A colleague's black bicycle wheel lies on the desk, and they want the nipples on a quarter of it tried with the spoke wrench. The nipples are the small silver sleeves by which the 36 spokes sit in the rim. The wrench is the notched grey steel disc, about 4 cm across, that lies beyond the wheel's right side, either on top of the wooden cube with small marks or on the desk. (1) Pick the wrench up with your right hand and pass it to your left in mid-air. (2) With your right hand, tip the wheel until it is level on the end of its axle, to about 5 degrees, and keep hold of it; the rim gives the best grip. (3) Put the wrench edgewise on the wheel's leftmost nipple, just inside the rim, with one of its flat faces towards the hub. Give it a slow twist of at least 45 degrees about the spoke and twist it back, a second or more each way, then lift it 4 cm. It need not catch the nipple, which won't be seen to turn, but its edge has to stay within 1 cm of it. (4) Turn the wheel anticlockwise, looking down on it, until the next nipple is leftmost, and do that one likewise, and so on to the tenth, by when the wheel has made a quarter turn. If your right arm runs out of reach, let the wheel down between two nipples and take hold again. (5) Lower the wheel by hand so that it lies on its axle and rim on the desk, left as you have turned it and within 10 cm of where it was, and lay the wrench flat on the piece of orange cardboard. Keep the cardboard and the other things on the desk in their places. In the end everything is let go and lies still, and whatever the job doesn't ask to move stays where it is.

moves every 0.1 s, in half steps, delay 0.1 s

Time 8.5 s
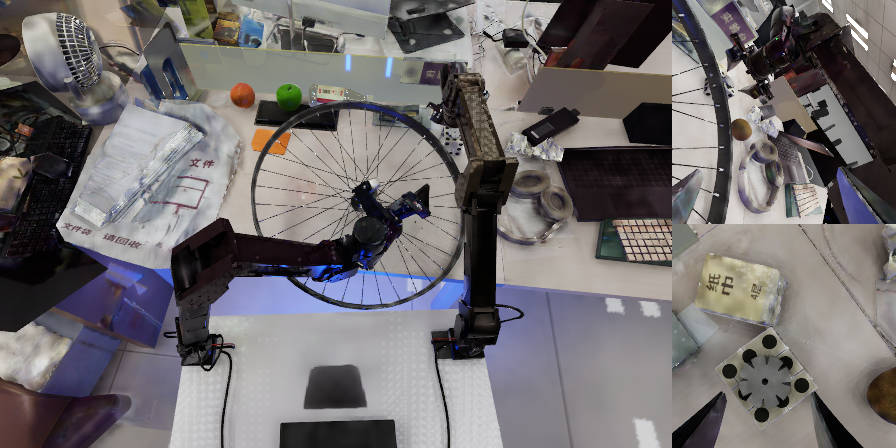C562 R583706434530590532575498434057 L540669360558507581542412477088

R500516509
R502516508
R501514506
R503514505
R504512507
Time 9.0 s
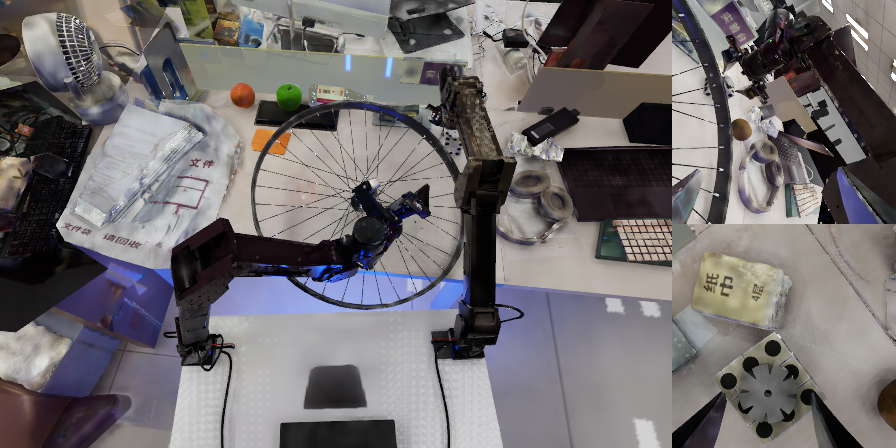C562 R584709435530590532575498434057 L540669360558507581542412477088

R503508505
R502504504
hold
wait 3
R501502502498498501460 L500500500502500499460
R500502500498498501460 L500500500502500499460
